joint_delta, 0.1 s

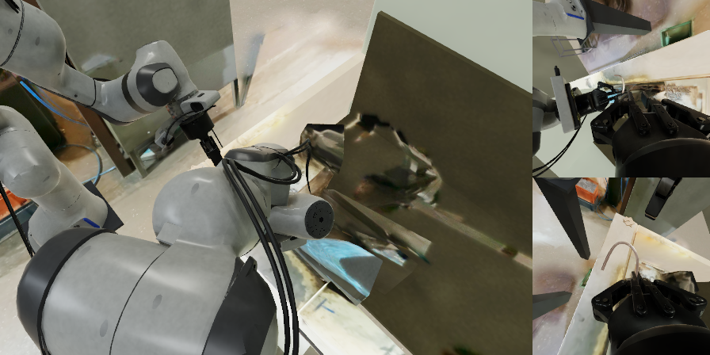R joints 18 -1 11 -152 82 150 22, 379 -45 110, 8 61 -79, 92 26 30, 5. L joints -1 -16 -22 -156 -70 133 48, 354 61 177, -1 -65 -76, 30 73 -62, 24. Camera 98 -395 972, 35 39 -85, 74 -67 -1

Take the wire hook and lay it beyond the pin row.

R495471501469361541624495 L516578486573627526464499
